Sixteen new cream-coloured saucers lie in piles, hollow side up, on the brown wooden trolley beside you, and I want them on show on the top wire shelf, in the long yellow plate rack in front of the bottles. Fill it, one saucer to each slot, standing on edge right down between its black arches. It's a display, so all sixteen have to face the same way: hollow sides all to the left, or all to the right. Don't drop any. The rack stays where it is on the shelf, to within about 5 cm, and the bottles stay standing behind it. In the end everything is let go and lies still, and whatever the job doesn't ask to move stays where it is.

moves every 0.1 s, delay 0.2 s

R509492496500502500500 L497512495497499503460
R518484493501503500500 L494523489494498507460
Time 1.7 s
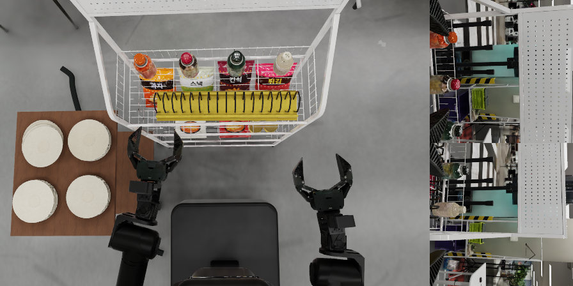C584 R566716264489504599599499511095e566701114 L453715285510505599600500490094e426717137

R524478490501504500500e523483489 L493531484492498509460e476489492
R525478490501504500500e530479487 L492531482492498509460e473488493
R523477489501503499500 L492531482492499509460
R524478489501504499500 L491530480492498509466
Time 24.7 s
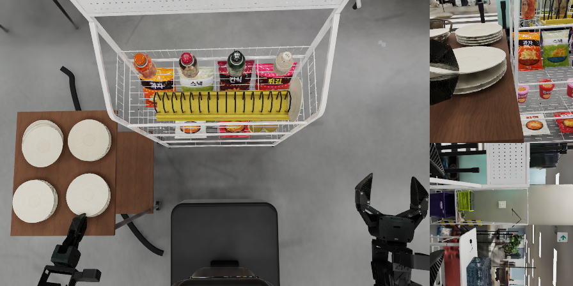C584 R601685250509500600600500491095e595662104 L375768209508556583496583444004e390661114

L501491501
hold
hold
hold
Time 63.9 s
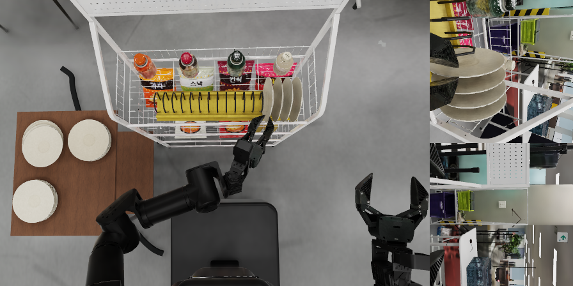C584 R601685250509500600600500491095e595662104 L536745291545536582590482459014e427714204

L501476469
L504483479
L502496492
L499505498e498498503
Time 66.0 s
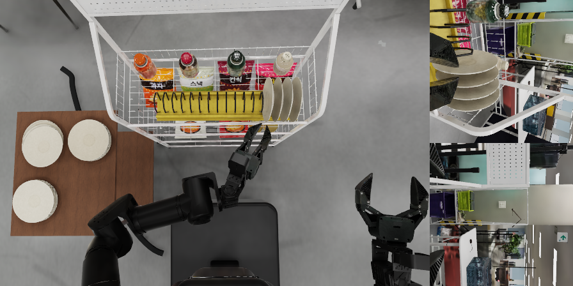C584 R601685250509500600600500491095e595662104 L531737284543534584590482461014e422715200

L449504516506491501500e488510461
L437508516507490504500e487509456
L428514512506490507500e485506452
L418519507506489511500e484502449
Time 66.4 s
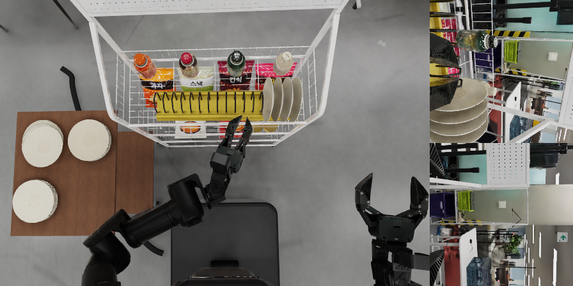C584 R601685250509500600600500491095e595662104 L514737290533526591594486470014e418719187

L410521500506489515500e483498446
L405525492504491519500e482493444
L401525484503492523500e481488444
L400525477502493527500e481482445
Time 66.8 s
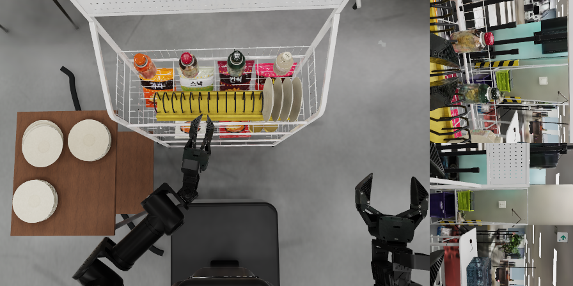C584 R601685250509500600600500491095e595662104 L480743292516521597598506483014e412719166

L402524470499496529500e481477447
L405520465497498531500e481472449
L409515461495500533500e482468453
L416512459493502533500e482465458
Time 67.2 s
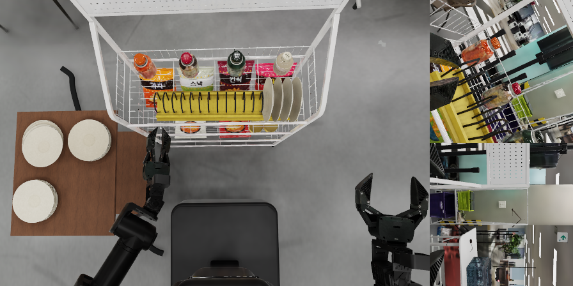C584 R601685250509500600600500491095e595662104 L441752282501522598589545489014e405711145

L421506460492503533500e483463464
L429502462491504532500e484463469
L437498465491504530500e486463475
L444496469491505527500e487465479
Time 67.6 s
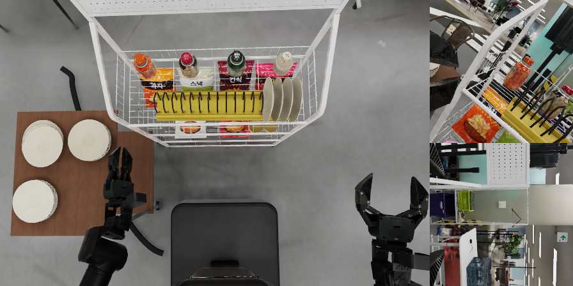C584 R601685250509500600600500491095e595662104 L408756266492530595558579480014e398698129

L453494473491505524500e489468484
L461492478492504521500e491472488
L470492483493504517500e493477491
L478494488495503512500e495483494
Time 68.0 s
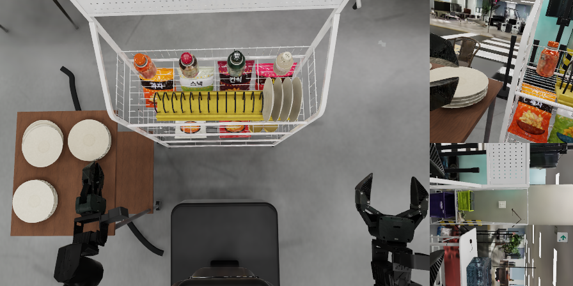C584 R601685250509500600600500491095e595662104 L388754254486538591524591466014e394685121

L487496493497502507500e497490497
L495499497499501503500e499496499
hold
hold
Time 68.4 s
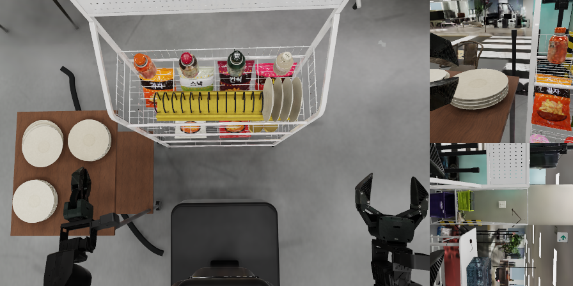C584 R601685250509500600600500491095e595662104 L380752249484542589509591459014e392679119

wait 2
L499510500497500500500
L500520501494500500500
L500525505493499499500
L500527506493499498500
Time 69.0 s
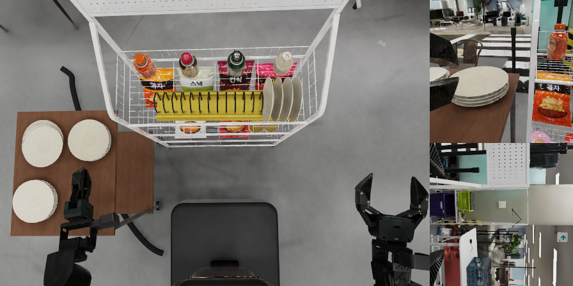C584 R601685250509500600600500491095e595662104 L380754249484544588509590457014e391679120

L498526510493500498500
L497526513493500499500
L497517516496499500500
L498510515
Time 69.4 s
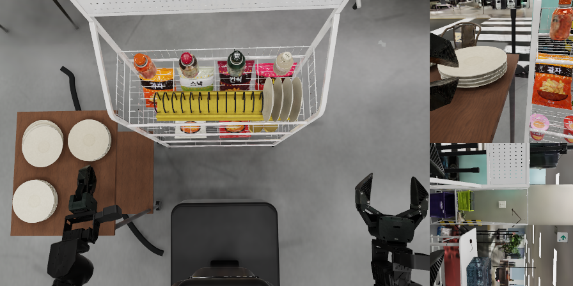C584 R601685250509500600600500491095e595662104 L380765252485554583511584447014e388683126

L497504516
L496502515
L497500512
L498500507
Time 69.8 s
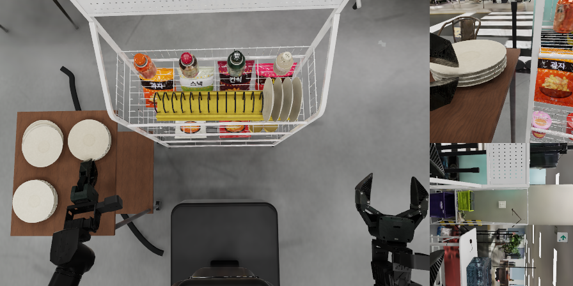C584 R601685250509500600600500491095e595662104 L379769258485556582511583445014e386687132

L499500503500500500486
L499500502500500500485
L500500501500500500491
hold
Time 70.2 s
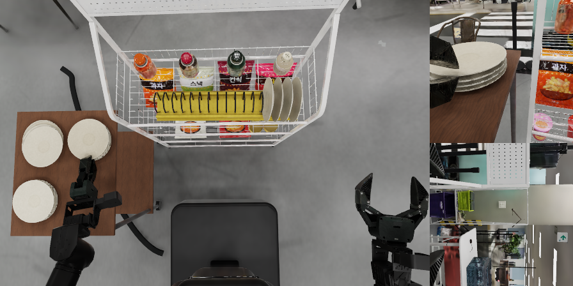C584 R601685250509500600600500491095e595662104 L378769260485556582511583445007e386688134

hold
hold
L506491496
L512482491
L522472482
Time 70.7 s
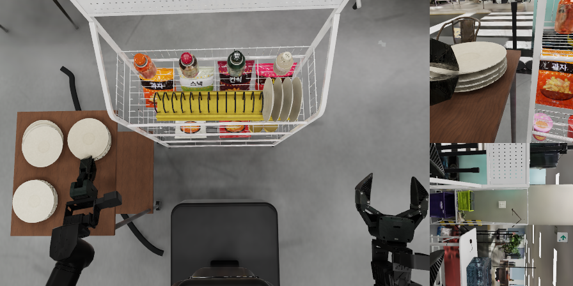C584 R601685250509500600600500491095e595662104 L379769260485556582511583445004e386688133

L529466476
L534464474
L534464474
L534465474
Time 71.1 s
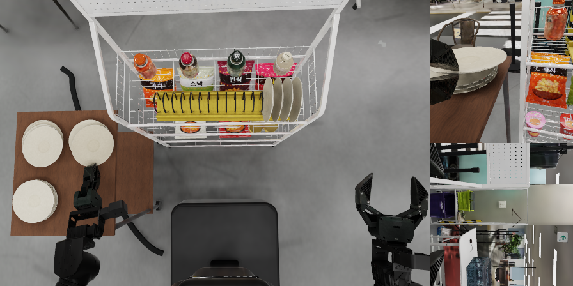C584 R601685250509500600600500491095e595662104 L388759252484556581511583445003e389682125

L535465474
L536467473
L536468472
L521481483
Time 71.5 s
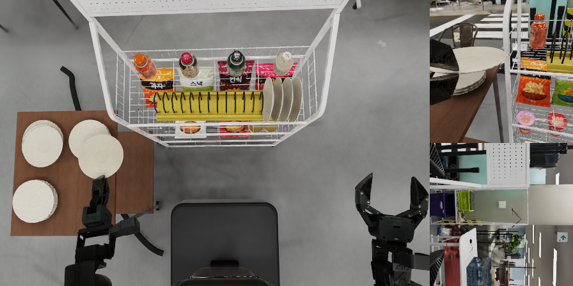C584 R601685250509500600600500491095e595662104 L401746241484556581510583445003e393674115

L508493495
L499498500
L500497501
L500497501
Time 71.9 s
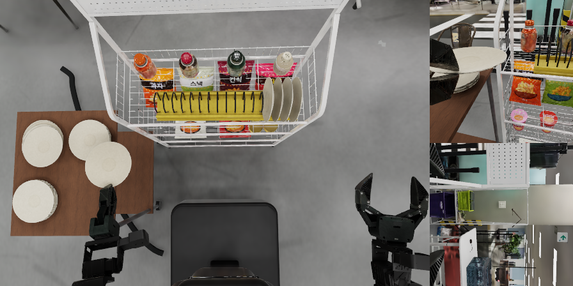C584 R601685250509500600600500491095e595662104 L409740236485556581511583445003e396669110

L499497501
L499498500
hold
hold
hold
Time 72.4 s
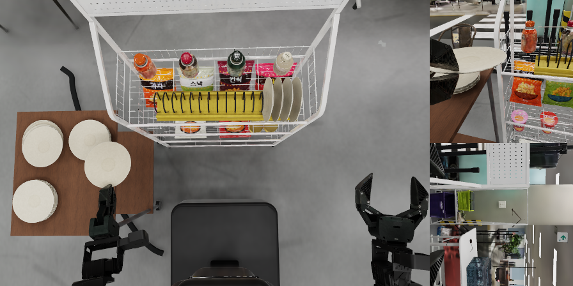C584 R601685250509500600600500491095e595662104 L409740236485556582511583445003e397669110

L502500502501500498497e501502500
L508503504502499495497e502508501
L516506509504498491497e504516503
L525508513506497485497e506524505
L534508518507497481497e508530508
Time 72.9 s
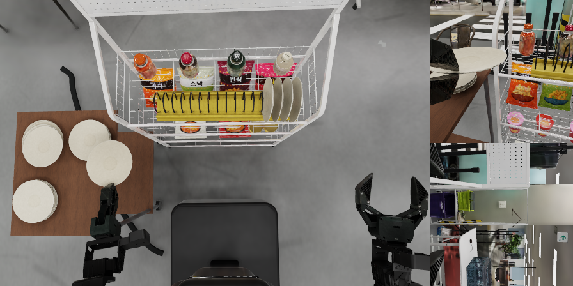C584 R601685250509500600600500491095e595662104 L411740237487554583516584447003e397671110

L543506523508496478497e510537512
L553503528509496474497e511542517
L560498531510497471497e512544522
L566492533510497470497e514545527
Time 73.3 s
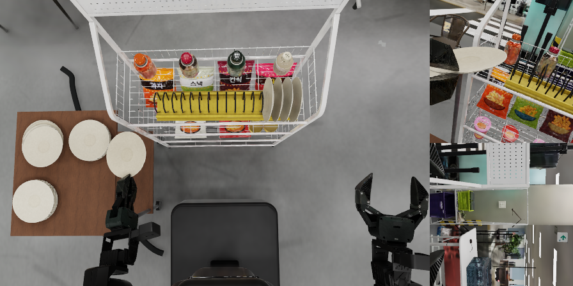C584 R601685250509500600600500491095e595662104 L426743245497547588542580458003e401683114

L572487534510498469497e515546533
L577481534509499468497e515544539
L579477531507500468497e515541544
L581473526505502470497e516537549
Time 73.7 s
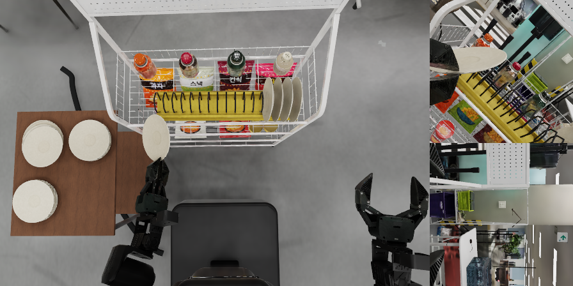C584 R601685250509500600600500491095e595662104 L453739259510532594576559472003e406701125

L581471521503504472497e516532552
L580471515501505475497e515527554
L576473508499506478497e515521555
L572477502498508482497e513515553
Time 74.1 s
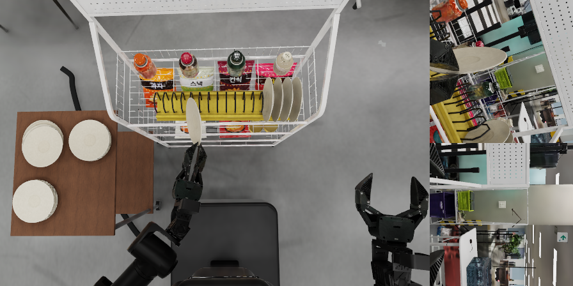C584 R601685250509500600600500491095e595662104 L484729269522520596594523474003e412715145

L565481497497508486497e512510551
L557486494496508489497e511506547
L549490492497507493497e510502542
L540495491497506496497e508500537
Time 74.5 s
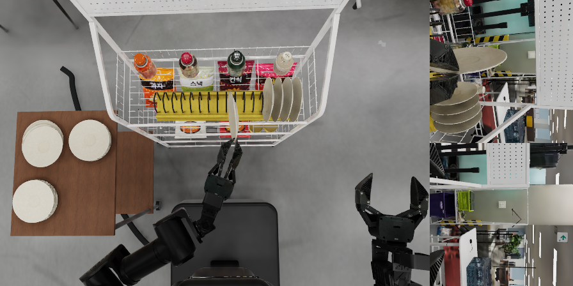C584 R601685250509500600600500491095e595662104 L512721270535517592594498465003e417721165

L532498491497506497497e506498530
L522499493498504499497e504498522
L513499496e503499513
L507499498e501499505
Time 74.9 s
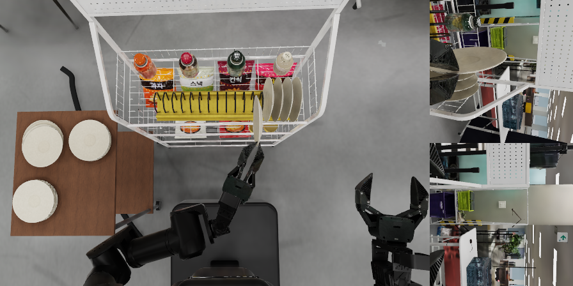C584 R601685250509500600600500491095e595662104 L526719267542519589591490459003e419721179

L503501499
hold
hold
hold
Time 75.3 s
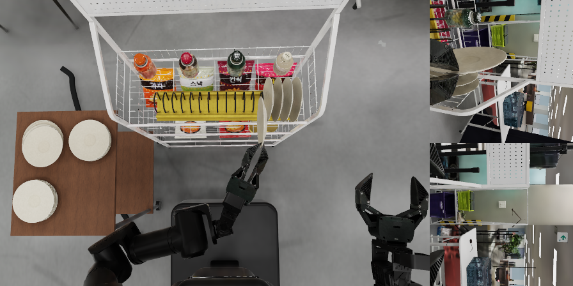C584 R601685250509500600600500491095e595662104 L528719266543519588590490458003e420721181

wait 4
L501507507500502499497
L501514515
L498524523
L499526525
L498517517
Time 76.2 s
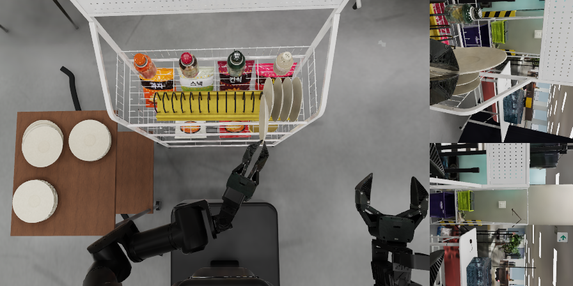C584 R601685250509500600600500491095e595662104 L529722269546519587589489456003e420721182

L497517517
L500522521
L498518517
L498519517
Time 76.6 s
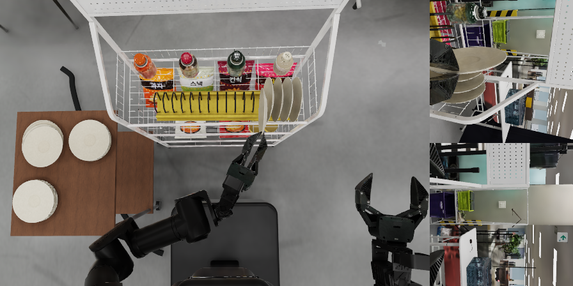C584 R601685250509500600600500491095e595662104 L530730277546518587589489455003e422721184

L500522521
L497519516
L497519515
L500523518
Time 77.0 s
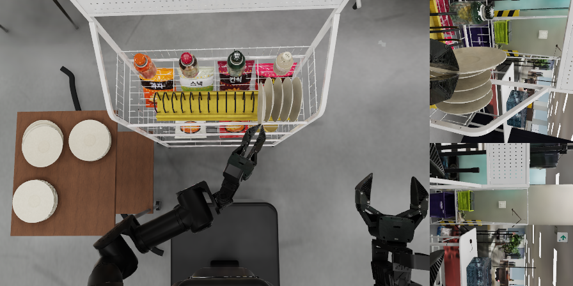C584 R601685250509500600600500491095e595662104 L530739284546519587589489456003e425721186

L497520514
L497515510
L500513510e503498509
L499513508e502498509
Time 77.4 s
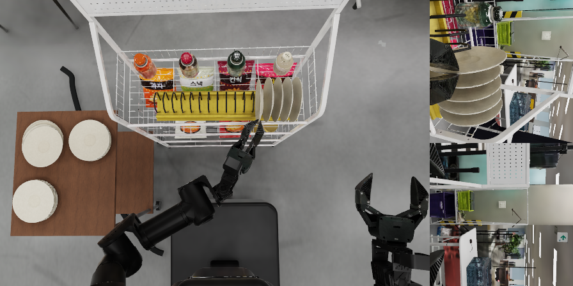C584 R601685250509500600600500491095e595662104 L530746289545519587589489456004e427721187

L499510504
L500505501499500500514
L499502501499501500512
L499500500500500500510
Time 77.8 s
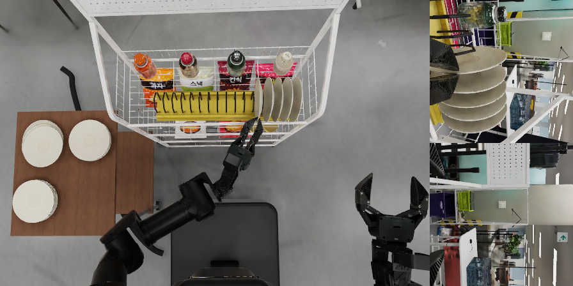C584 R601685250509500600600500491095e595662104 L529750291545519587589489456004e429721189

L497501499
L495495490
L493489481e482497497
L495476474e478496497
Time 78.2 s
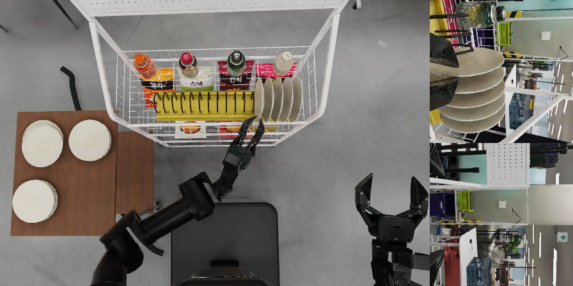C584 R601685250509500600600500491095e595662104 L529749291545518587589489456014e428721189

L499464471
L501455471
L501457471
L502456473
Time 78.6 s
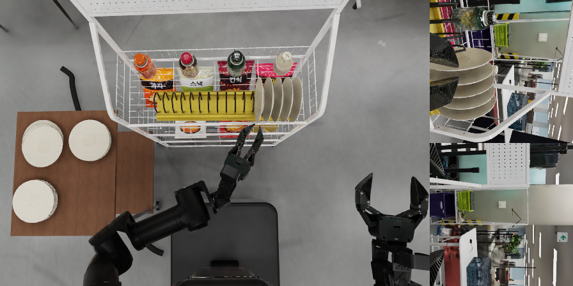C584 R601685250509500600600500491095e595662104 L527738282544519588590490457014e421719188

L502455474
L501473484
L500490495
L498503500
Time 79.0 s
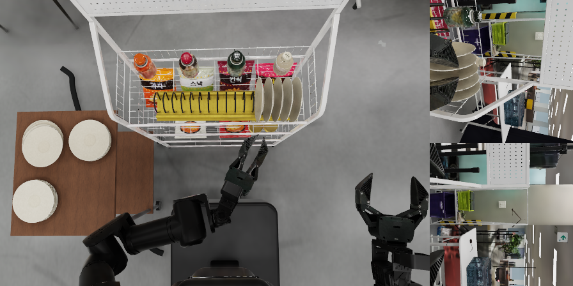C584 R601685250509500600600500491095e595662104 L528721272545519587589489456014e418718188

L498502501
L498502501
L498502500
hold
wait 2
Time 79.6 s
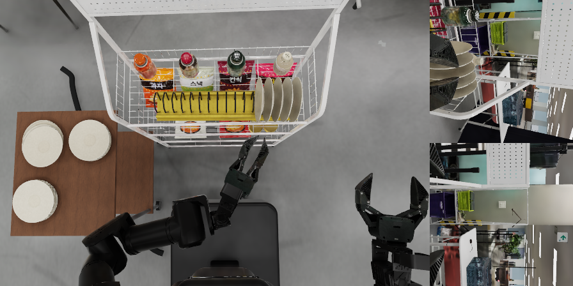C584 R601685250509500600600500491095e595662104 L528720271545519587589489456014e417718188

L498502501e499500499
L493505503501500503500e497501495
L486510506503499506500e496502488
L477515508504497509500e494503482
L469522509504496512500e492502477
L460528510504496515500e489501472
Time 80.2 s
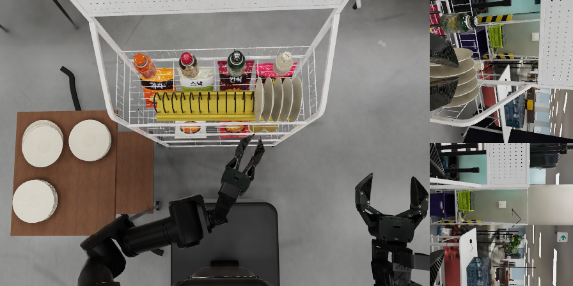C584 R601685250509500600600500491095e595662104 L524722273543519588590496457014e416718185

L450535510503495519500e488500468
L440541508502494522500e487498465
L431546505501494525500e486496463
L421550500498493528500e485493462
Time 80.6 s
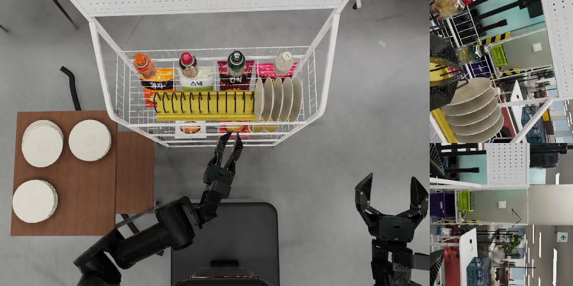C584 R601685250509500600600500491095e595662104 L506734277532523592590521463014e412719173

L411550495496492529500e484490462
L404545489495492530500e484487462
L398541483493492531500e484485464
L396533478492491530500e485483466
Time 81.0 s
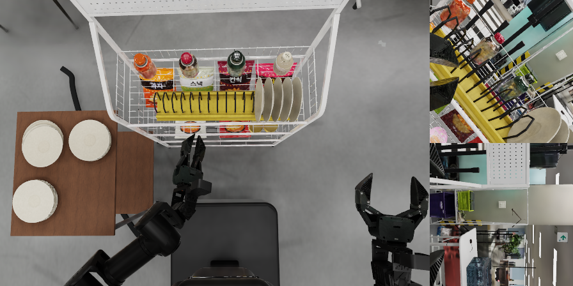C584 R601685250509500600600500491095e595662104 L472753277511534593577556470014e406715159

L395523474492491530500e486482469
L400513471492491528500e487481472
L408504470492491525500e488481476
L419496472493492522500e489482480
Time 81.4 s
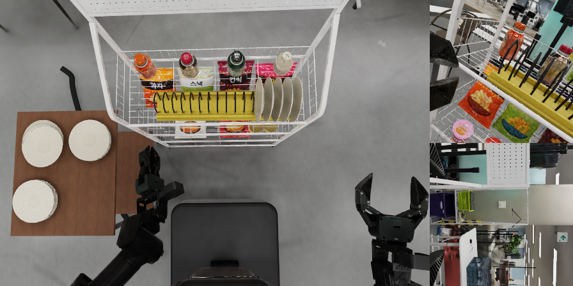C584 R601685250509500600600500491095e595662104 L429765267482543588550581470014e400709145

L431490475495493519500e491484484
L445488479496494516500e493487487
L461490484497495511500e495490491
L478494490498497506500e497494495
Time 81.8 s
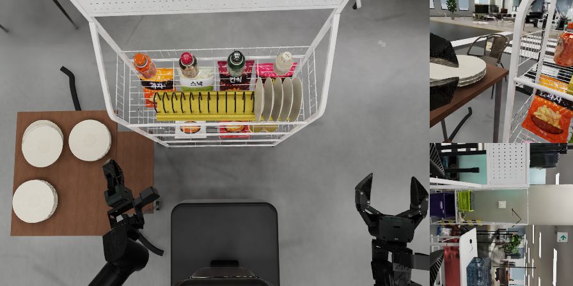C584 R601685250509500600600500491095e595662104 L397762256459542581527590467014e396702137

L492498496e499497498
hold
hold
hold
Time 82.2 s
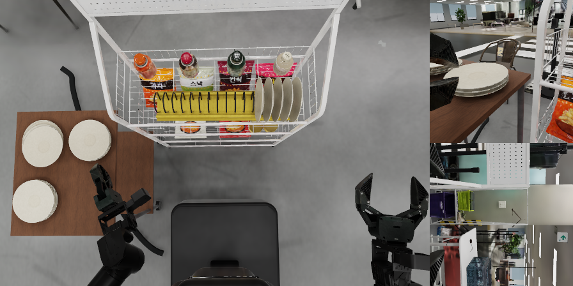C584 R601685250509500600600500491095e595662104 L389760253453540579521592466014e394699135

hold
L495510501496504498500
L490519501491508495500
L483521506489509495500
L483521511488510495500
L486515514493506498500
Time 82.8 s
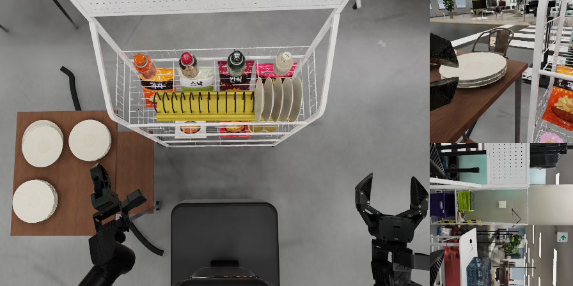C584 R601685250509500600600500491095e595662104 L388765253462549578523587456014e390695136

L488508514
L495506513
L494503514
L496501511
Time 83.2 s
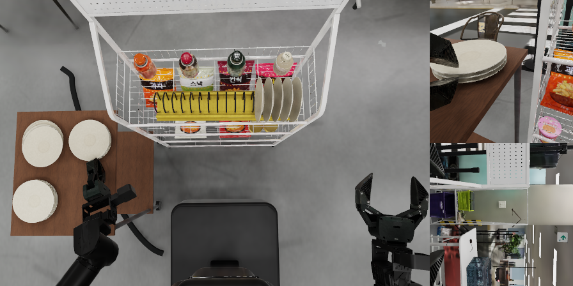C584 R601685250509500600600500491095e595662104 L383771258469557576522582448014e384691141

L497500507
L500500503500500499486
L500500502500500499486
L499499502500500500491
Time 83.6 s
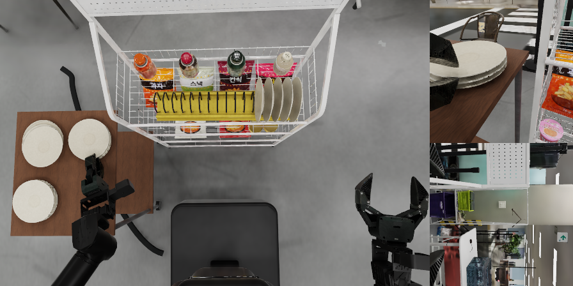C584 R601685250509500600600500491095e595662104 L381771262469557576522582448012e384692143

hold
hold
hold
L504490494
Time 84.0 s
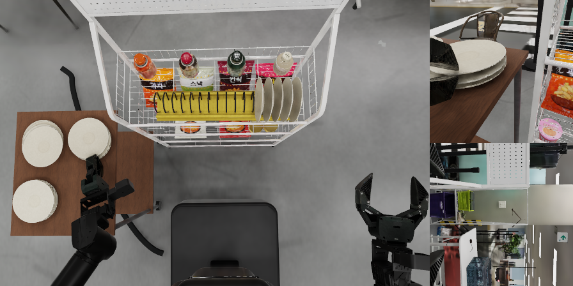C584 R601685250509500600600500491095e595662104 L381771262469557576523582447005e384692143

L508481487
L516472476
L519466469
L523464466
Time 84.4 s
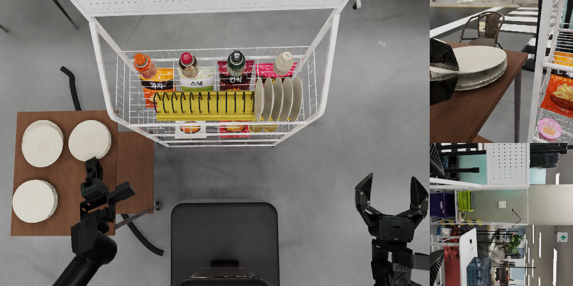C584 R601685250509500600600500491095e595662104 L383767258469558576523582447004e383689140

L523464466
L524466465
L524466464
L515479478
